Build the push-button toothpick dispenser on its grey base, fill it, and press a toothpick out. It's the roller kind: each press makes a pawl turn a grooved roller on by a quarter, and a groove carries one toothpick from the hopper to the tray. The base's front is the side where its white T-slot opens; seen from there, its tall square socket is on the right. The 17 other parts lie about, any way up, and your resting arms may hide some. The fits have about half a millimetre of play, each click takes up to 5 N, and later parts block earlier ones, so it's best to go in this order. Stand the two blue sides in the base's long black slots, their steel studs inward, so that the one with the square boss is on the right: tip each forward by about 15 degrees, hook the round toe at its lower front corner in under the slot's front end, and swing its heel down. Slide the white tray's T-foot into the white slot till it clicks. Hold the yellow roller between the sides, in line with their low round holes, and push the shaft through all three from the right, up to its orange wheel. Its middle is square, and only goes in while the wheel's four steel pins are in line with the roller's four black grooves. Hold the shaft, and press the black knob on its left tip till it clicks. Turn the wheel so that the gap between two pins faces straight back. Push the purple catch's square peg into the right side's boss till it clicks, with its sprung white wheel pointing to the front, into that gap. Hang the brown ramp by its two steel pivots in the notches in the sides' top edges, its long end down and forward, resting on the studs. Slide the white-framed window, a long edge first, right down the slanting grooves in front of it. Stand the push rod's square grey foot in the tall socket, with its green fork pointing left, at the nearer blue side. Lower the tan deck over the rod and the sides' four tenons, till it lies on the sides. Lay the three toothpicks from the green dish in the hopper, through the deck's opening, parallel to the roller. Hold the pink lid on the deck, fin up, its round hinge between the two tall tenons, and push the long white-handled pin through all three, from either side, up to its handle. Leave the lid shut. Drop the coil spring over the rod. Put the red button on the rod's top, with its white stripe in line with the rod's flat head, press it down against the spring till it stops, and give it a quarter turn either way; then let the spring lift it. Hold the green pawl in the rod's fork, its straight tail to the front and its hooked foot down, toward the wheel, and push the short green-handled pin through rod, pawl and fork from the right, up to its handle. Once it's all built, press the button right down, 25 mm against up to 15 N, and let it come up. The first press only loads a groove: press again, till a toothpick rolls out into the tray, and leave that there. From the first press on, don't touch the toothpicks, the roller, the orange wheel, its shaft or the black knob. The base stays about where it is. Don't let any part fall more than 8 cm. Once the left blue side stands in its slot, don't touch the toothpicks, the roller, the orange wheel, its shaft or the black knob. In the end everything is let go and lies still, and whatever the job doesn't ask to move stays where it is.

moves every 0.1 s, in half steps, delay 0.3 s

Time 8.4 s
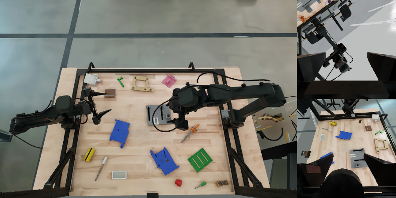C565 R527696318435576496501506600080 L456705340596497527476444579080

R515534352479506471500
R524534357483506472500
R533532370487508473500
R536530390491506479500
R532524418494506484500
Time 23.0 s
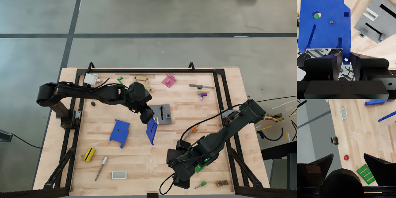C565 R535710262465592482517526595080 L511712327572569492465546581014

L535498539542514485490
L537498546548516487490
L536496548551516488490
L535494552553514488490
L532496549553514490490
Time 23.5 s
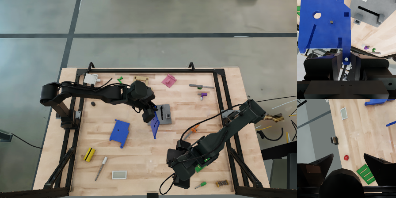C565 R535710262465592482517526595080 L517712333577563499476531592014

L527494545548512491490
L522496540541508493490
L516498530532504497490
L510498517519504499490
L504500507508502500490
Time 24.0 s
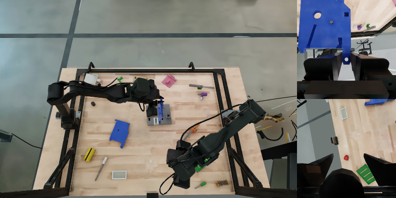C565 R535710262465592482517526595080 L525711345584553513491489599014

hold
hold
hold
hold
hold
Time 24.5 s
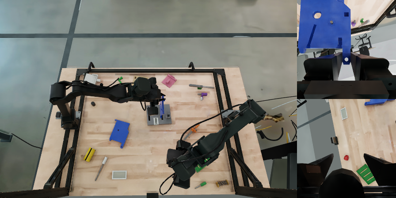C565 R535710262465592482517526595080 L527711349585549518494475597014

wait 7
R500498515
R499494556501496496500
R503490607502494494500
R516488642500490494500
R532488657497490495500
R550490654495488496500
R563492635494488498500
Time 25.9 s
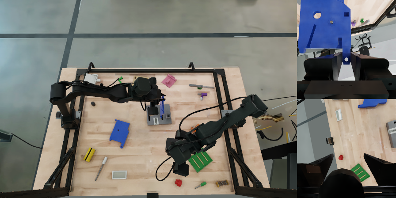C565 R536708277467593481516525595080 L527711349585549518494475597014

R565496608494492500500
R557496577493494504500
R535500543495496503500
R514500516
R504500501
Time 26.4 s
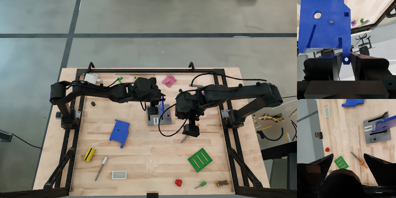C565 R547705308471592473509530595080 L527711349585549518494475597014

hold
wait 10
R481516522499500504500
R446554572493500509500
R429584619492500514500
R448576608494500515500
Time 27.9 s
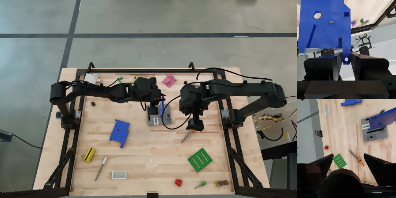C565 R552704313470591470507533594080 L527711349585549518494475597014

R479536552498500508500
R495508511
hold
hold
hold
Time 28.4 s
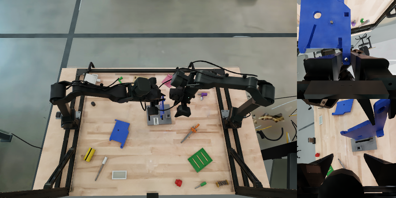C565 R541718332462586466504539592080 L527711349585549518494475597014

hold
L502502499501500496490
L507500498502498494490
L504502499
hold
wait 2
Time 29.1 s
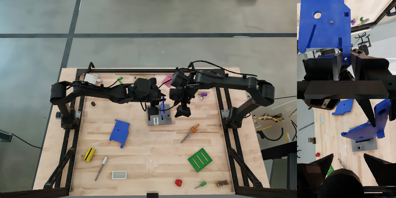C565 R541718332462586465504539592080 L528711349586547519493474596014

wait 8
L502506501
L502510499
L502510501
L500508500
L500508500
L500512500
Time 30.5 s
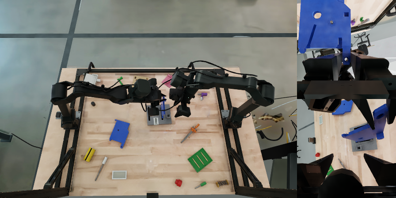C565 R541718332462586466504539592080 L528713349586547520492474596014

L500512500
L500510500
L500504500
hold
hold
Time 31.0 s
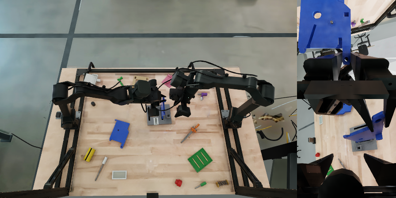C565 R541718332462586466504539592080 L528715349586547520492474596014

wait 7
L500506500
L500510500
L500512500
L501508498
L501510498
L500512500
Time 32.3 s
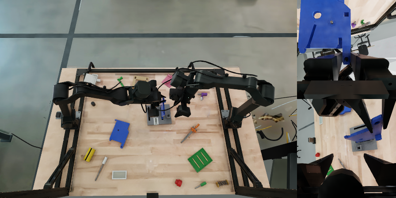C565 R541718332462586466504539592080 L528716349586547520492474596014

L499508502
hold
hold
hold
hold
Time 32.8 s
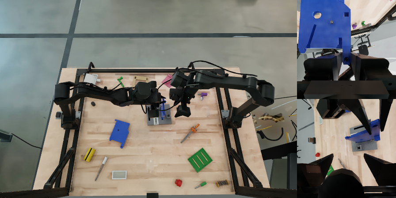C565 R541718332462586466504539592080 L528718349586547520492474596014

L501506498
L501512498
L500512500
L500506494
L500502492
L501504490
L500504492
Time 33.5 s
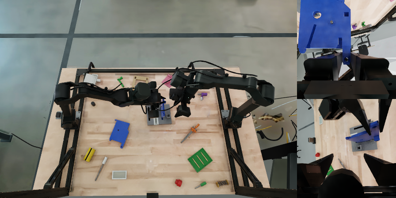C565 R541718332462586466504539592080 L528719349586546520492474596014

L499502487
L499504487
L500502494
L501504498
hold
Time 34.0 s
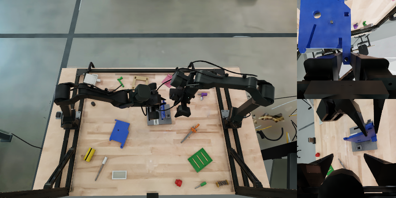C565 R541718332462586466504539592080 L529719347586546520492474596014

hold
L498504506494500500490
L499508512487500501490
L500510515485500500490
L499510516486500498490
L498508516486502498490
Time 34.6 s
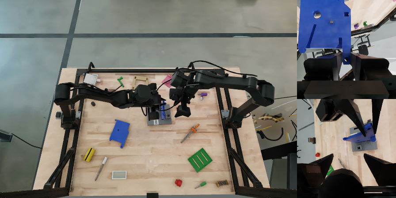C565 R541718332462586466504539592080 L529720347586547519492476597014

L498512516487502501490
L500510515488500499490
L500510515488500499490
L498508508492500500490
L500506508494502500490
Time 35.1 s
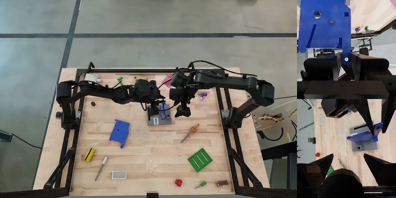C565 R541718332462586466504539592080 L528722350587548513492487599014

L500508508492502500490
L499508510492500500490
L498504506
L499504504496500501490
L500508506494500500490
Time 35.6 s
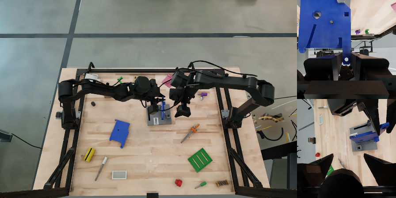C565 R541718332462586466504539592080 L528724353587548509492496600014

L500506508494500498490
L498506506494502500490
L499506504
hold
L499504502
